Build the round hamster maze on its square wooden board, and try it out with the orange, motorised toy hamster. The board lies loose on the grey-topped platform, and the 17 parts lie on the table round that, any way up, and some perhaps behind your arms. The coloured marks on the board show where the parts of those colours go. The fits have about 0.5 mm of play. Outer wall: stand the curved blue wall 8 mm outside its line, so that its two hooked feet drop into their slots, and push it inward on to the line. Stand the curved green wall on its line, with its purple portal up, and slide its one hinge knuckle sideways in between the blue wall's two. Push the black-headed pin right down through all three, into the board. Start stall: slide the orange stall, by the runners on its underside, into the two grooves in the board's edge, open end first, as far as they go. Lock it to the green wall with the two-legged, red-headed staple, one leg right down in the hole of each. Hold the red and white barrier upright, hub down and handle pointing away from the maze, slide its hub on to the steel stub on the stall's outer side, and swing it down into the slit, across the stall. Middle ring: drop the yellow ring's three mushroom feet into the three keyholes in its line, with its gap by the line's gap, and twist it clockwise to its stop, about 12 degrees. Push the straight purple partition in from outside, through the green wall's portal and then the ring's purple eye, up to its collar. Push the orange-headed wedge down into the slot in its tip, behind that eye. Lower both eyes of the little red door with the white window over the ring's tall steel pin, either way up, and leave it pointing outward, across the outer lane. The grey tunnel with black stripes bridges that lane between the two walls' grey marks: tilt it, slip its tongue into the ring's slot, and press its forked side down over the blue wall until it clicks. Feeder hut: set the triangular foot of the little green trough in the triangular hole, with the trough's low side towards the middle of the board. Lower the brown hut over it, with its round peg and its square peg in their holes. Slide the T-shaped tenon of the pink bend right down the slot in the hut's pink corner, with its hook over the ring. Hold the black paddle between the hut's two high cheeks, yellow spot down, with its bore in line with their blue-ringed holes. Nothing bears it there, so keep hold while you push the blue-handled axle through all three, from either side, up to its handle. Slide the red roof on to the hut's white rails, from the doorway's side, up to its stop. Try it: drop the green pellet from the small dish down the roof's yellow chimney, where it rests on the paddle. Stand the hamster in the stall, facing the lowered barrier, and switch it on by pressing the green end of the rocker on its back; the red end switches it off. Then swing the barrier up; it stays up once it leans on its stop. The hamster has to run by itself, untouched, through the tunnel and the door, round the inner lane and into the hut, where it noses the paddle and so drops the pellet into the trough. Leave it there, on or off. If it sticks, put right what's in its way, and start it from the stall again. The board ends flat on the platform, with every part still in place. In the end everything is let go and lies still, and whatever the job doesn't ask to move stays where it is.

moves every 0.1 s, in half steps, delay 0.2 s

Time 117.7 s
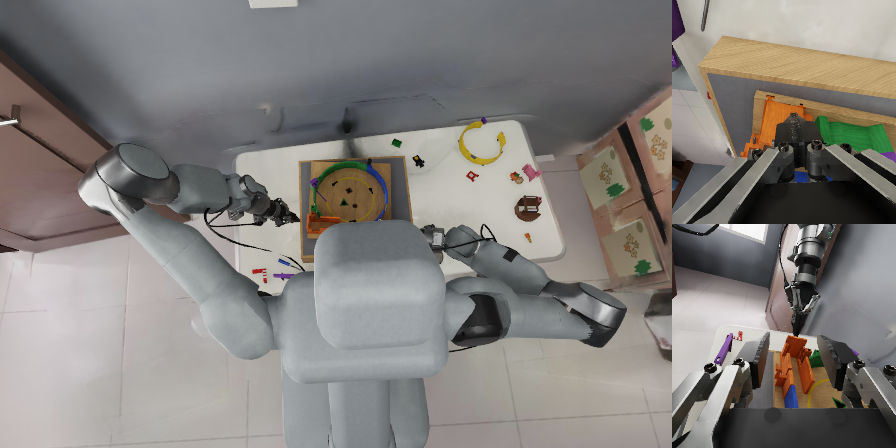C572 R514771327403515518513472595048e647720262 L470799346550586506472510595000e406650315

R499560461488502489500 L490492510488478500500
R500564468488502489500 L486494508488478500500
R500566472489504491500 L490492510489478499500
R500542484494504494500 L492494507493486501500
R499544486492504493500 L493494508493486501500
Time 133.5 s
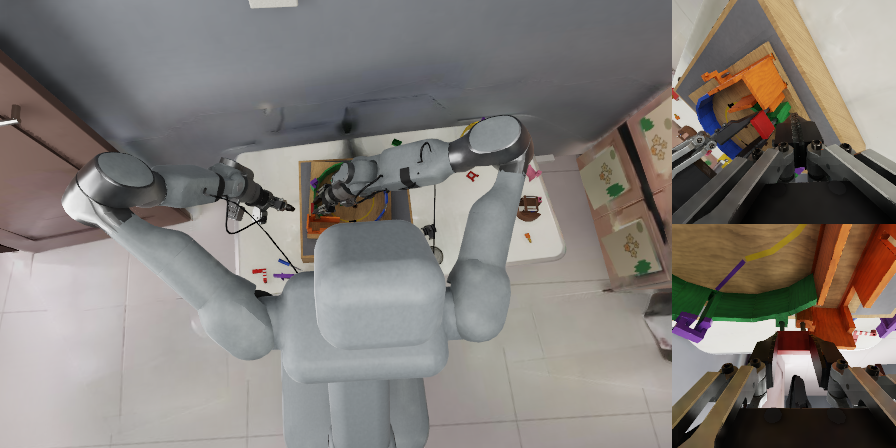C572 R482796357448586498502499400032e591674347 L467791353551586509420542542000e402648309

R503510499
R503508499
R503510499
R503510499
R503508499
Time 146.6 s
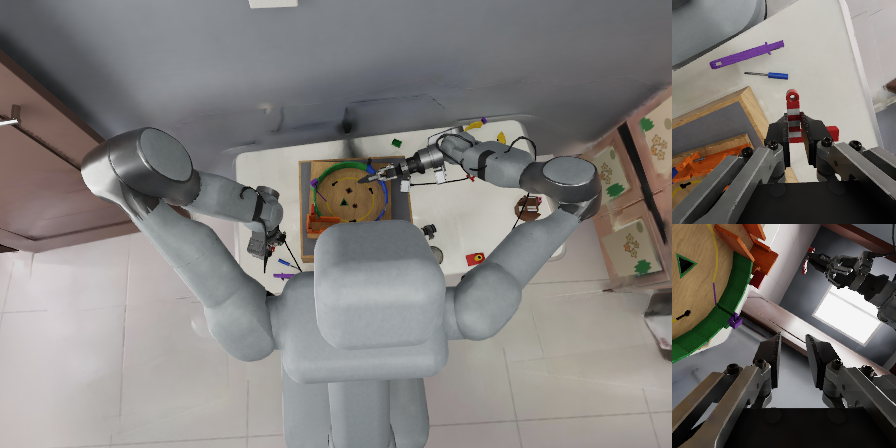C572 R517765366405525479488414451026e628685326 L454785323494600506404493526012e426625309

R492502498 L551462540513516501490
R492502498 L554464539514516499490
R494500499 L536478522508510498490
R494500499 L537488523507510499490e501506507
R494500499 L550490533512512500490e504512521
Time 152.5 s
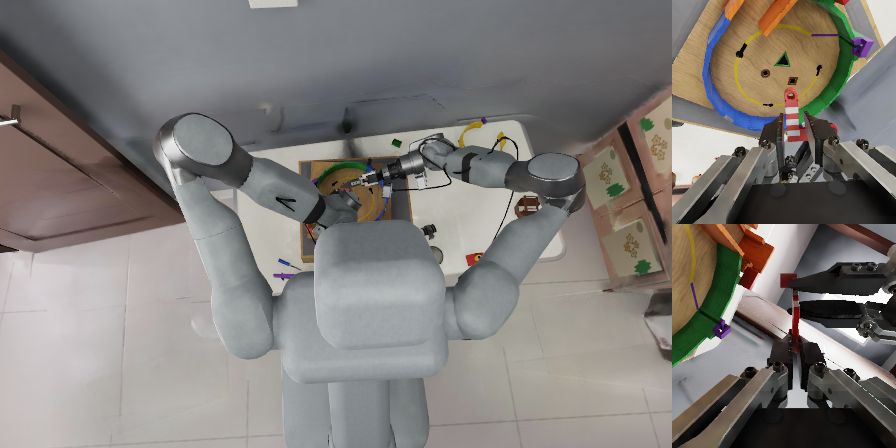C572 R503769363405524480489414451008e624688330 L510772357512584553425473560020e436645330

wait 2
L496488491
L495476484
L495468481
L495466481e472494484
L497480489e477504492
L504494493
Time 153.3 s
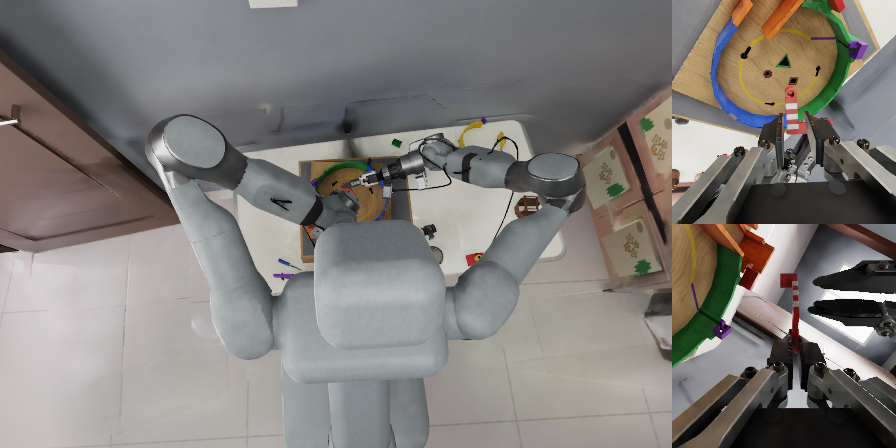C572 R504769363405524479489414451008e624688330 L509768354512585552425473560020e434642328

L500502496
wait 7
L505510480492496491500
L511518460480492482500
L514520446473490478500
L518518448474490476500
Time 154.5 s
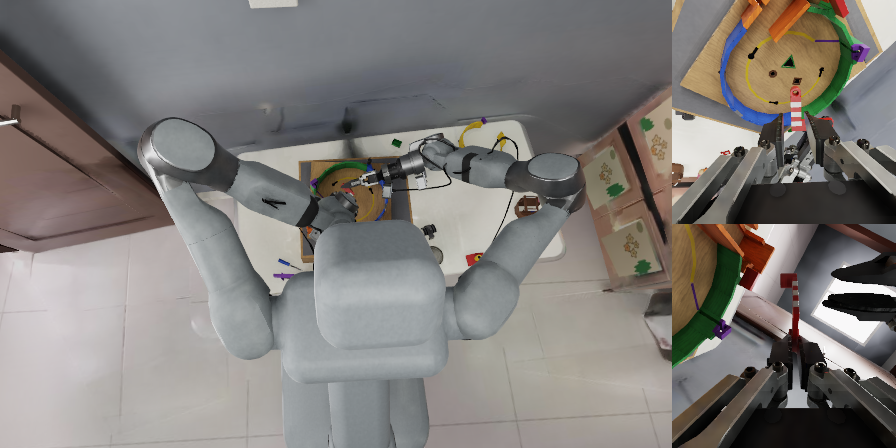C572 R504769363405524479489414451008e624688330 L510768351515586549423479560020e429644327

L521514447475488475500
L521512447475486475500
L522508448475486475500
L520504449475486475500
L519500454475486475500
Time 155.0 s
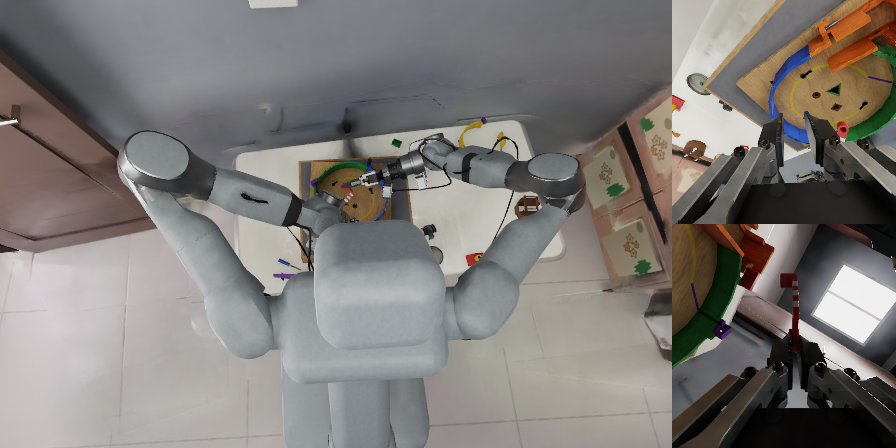C572 R504769363405524479489414451008e624688330 L515772337530590530416510552020e416653324

L518500455475484475500
L518496460478484474500
L517496461478484474500e460528473
L515494465478480474500e460526468
L509492468479480477500
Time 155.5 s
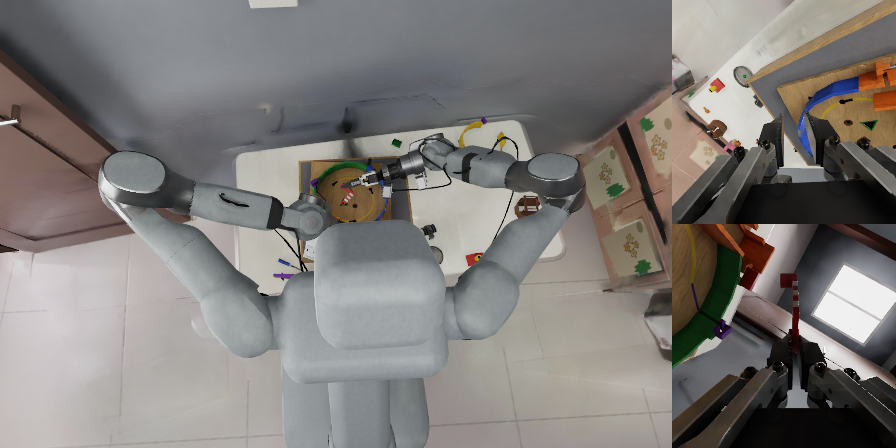C572 R504769363405524479489414451008e624688330 L521771325548586516416541536020e403662317

L506490469479480477500
L506488473480478475500
L505490480482478476500
L503492483482478476500
L497498489482476476500
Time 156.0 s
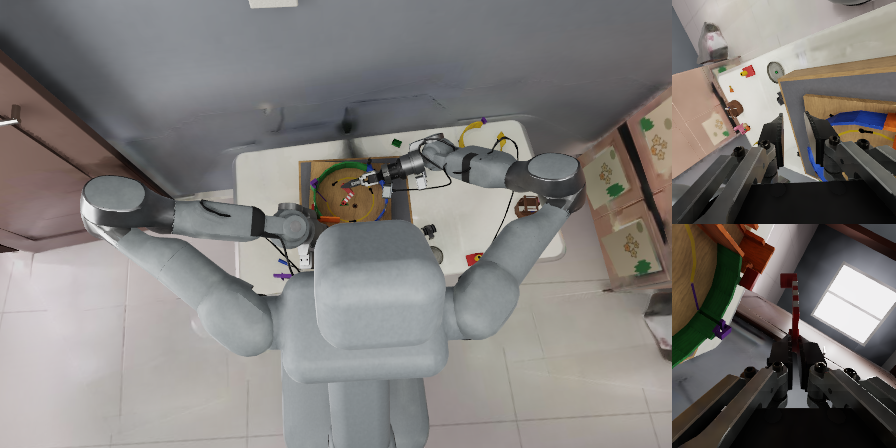C572 R504769363405524479489414451008e624688330 L524767318565575512424564512020e392670307

L492502491483474477500
R486504485510490499492 L487508495485472478500
R473508471519480499492 L485512498484472479500
R463506460522474498492 L479518504484472479500
R464508459523472499492 L476520510486470480500
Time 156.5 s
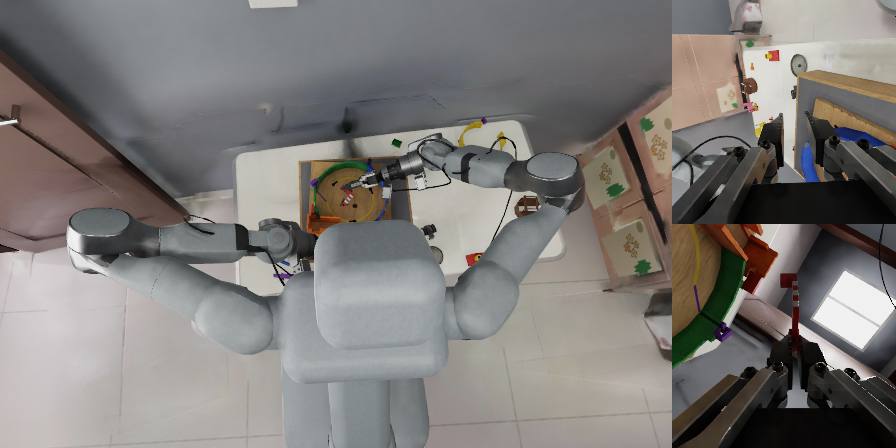C572 R503770361406526476491416446008e622688331 L523766316577562519440579486020e383680293

R465504460524470502492 L466532515488468484500
R468508459525470500492 L464534514488468484500
R471508463525472500492 L456540517489466487500
R470508460522472501492 L451542518489466487500
R474508460521472503492 L444548514491466488500
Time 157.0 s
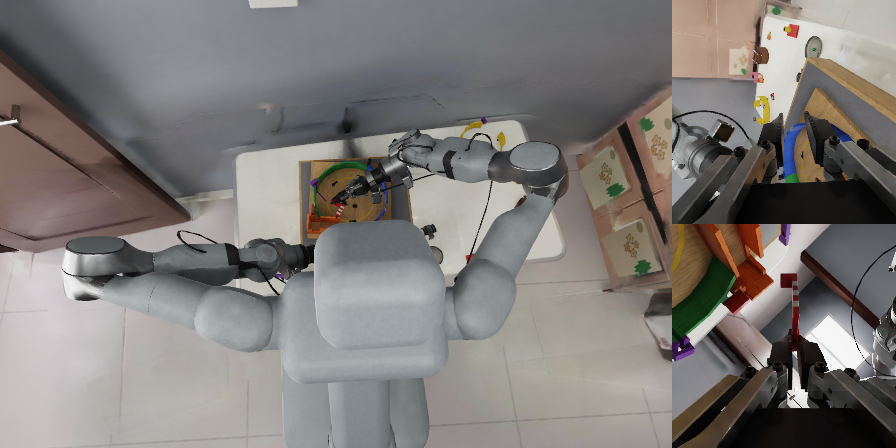C572 R495774351415534459506430429008e614687337 L517771320579550535462585463020e378687281

R478508462521472503492 L438554513493466492500
R486504476512482502492 L457540503495478497500
R486502476511484501492 L455538502494480499500
R487508474515480502492 L445536508498474496500
R485506473514480503492 L443540502497476498500
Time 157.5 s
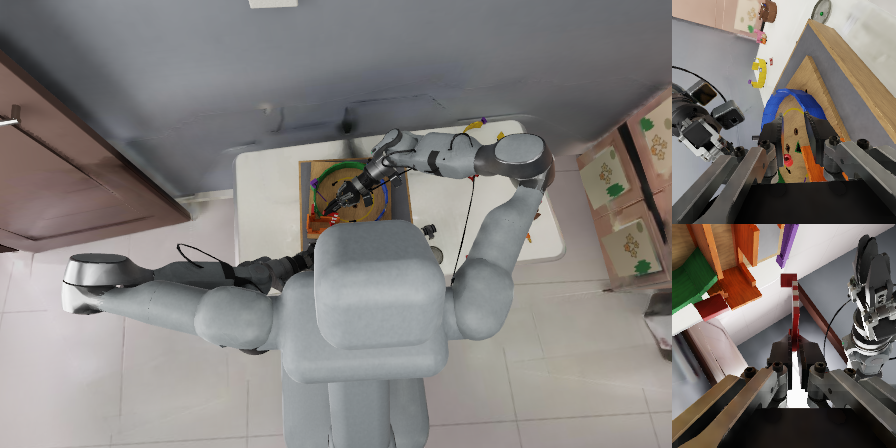C572 R491776343425541448523443421008e607685342 L505780324572546552481585451020e377691275

R489506475512482502492 L446540495496478500500
R490506476514480503492 L437540497497476501500
R489506475514478503492 L433544492496474502500
R490508476512478502492 L431542491497476505500
R489510478514478503492 L434540486500478504500
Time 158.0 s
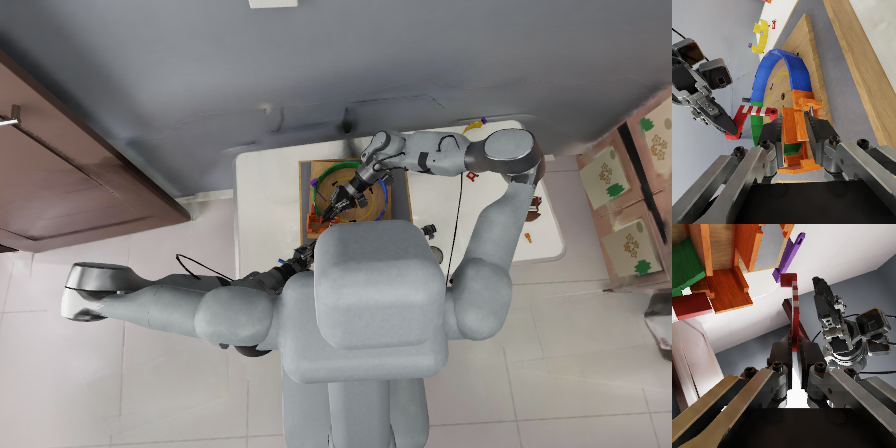C572 R489779338434547441539454420008e601684344 L491788326560545566494585447020e376694271

R490510481515480502492 L435538489500478504500e502512501
R492512477517476503492 L455538495497484505500
R494512474519472504492 L473530508500488504500
R492514473519470504492 L488516509501494503500
R494516474519468504492 L496506502
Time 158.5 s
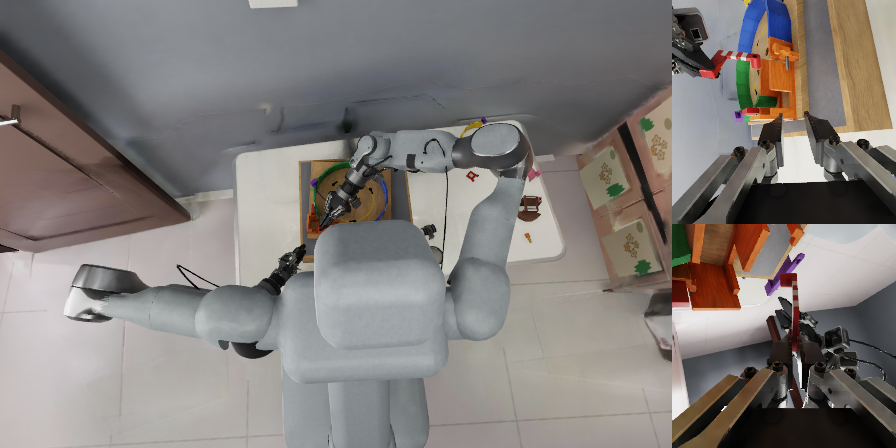C572 R487782333446554436556467424008e593682347 L476797325545548576501584446020e376697271

R495516476519468504492
R496514482519468504492
R497514485519468504492
R499516486519468504492e471504507
R500518488519468504492e475510504
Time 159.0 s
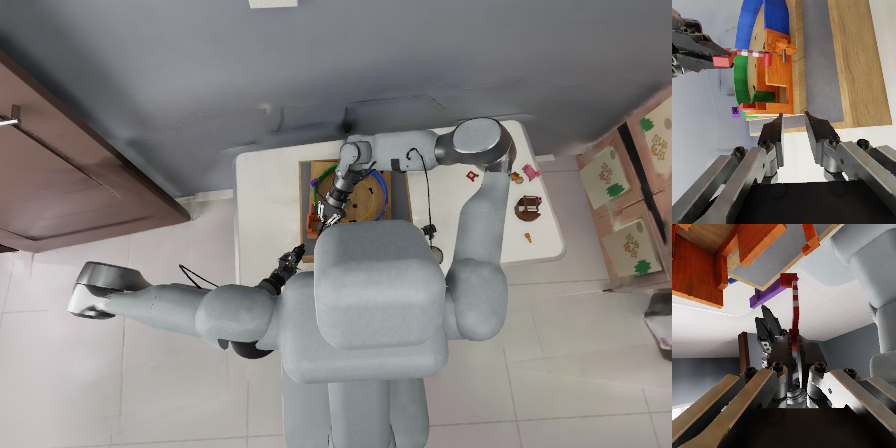C572 R487787327463565433577481439009e584680349 L476798325543548576502584446020e377698273

R493514487516468504492
R494514490516468504492
R497514494519468504492
R497514501519468504492e477510503
R498512499517468503492e482518504
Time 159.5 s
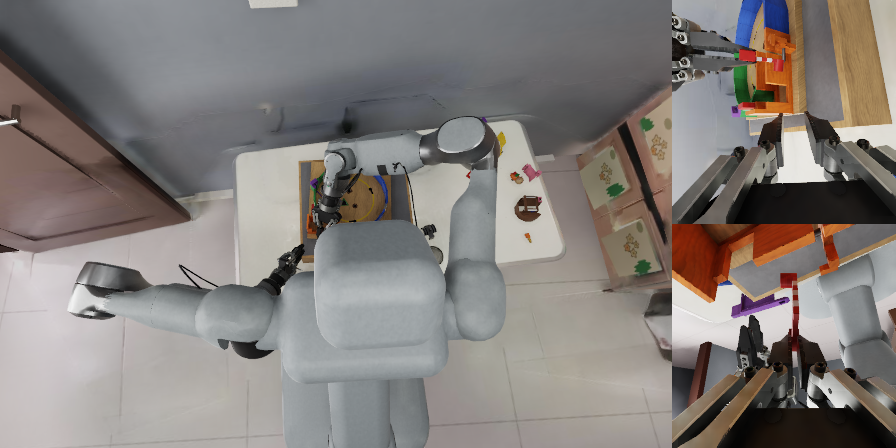C572 R487792326481575437592491462009e575680351 L475798325543548576501584446020e377698272

R495512497514468503492
R496512500516468504492
R497508501510482503492
R501502498504492500492e506516501
R507506499504492500492e511522501
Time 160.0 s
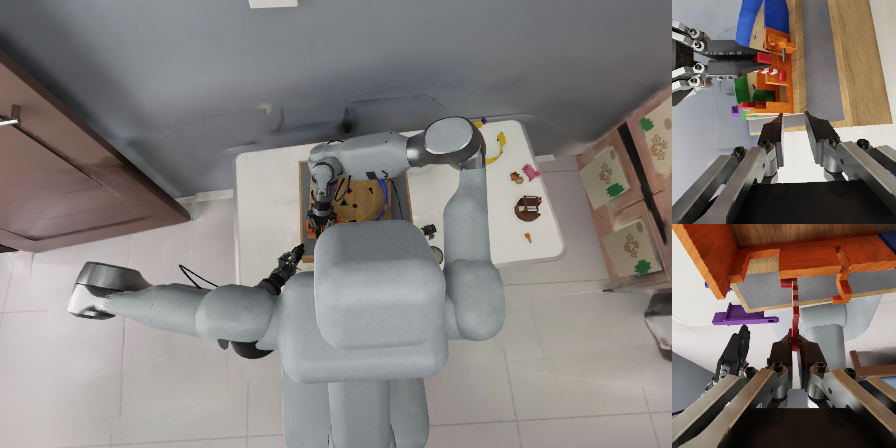C572 R488796327496584446599497488009e569680351 L475798325543548576501584446020e377698272

R504504493501494503492 Le498502487
R507504495502494501492 Le498502487
R507506499502492501492
R504504498502494501492 L504500498
L504500498
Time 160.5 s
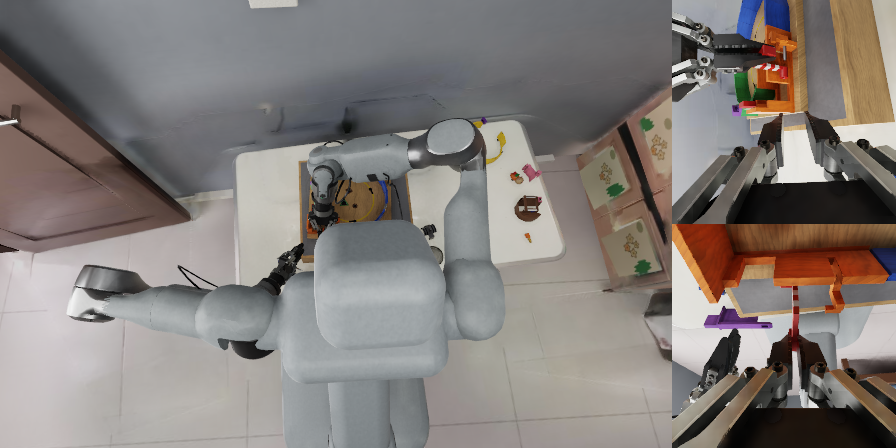C572 R490797328499586449600498494009e570682351 L475798326543548577501584446020e377698271

R498500495
R498498496
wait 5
R504500498499500502492
R510500499497502501492
R511502501
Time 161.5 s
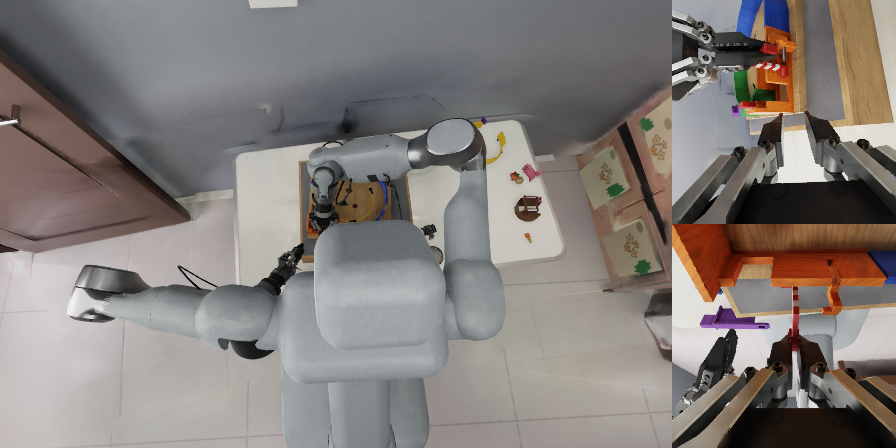C572 R490798327500586450600498496009e571682351 L475798325543548576501584446020e377698271

R509502500
R510500499
R510500499
R507500499
R506500501
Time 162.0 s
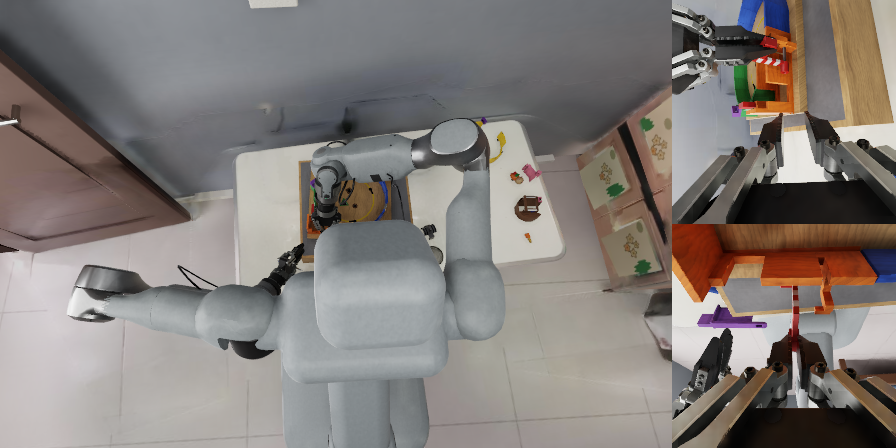C572 R492798327499586449600498495009e572682351 L475798325543548576501584446020e377698271

R506502501
R506502501
R507500499
R510500499
R514500499
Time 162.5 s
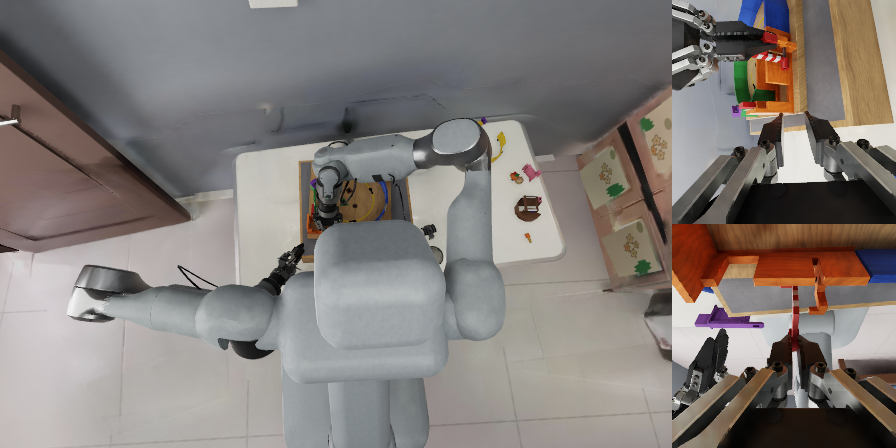C572 R493798327499586449600498495009e574682351 L475798325543548576501584446020e377698271

R514500499
R514500499
R510500499
R507500499
R504500500
